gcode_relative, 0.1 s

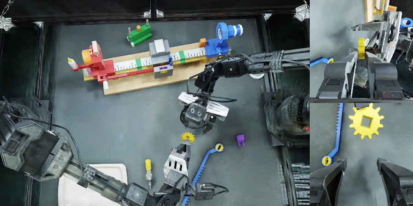R -35 -121 76, -63 18 -75, 44 88 -16, 51. L -90 -83 135, 75 -48 -46, 50 -3 86, 10. Camera -171 13 885, 27 -1 -96, -3 -100 0

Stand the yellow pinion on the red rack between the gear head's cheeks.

T1 G91 G1 X-4.8 Y-4.7 Z-0.9 A0.0 B0.0 C0.0 S51.7
T2 G91 G1 X-9.0 Y6.7 Z9.8 A0.2 B1.4 C0.0 S0.0
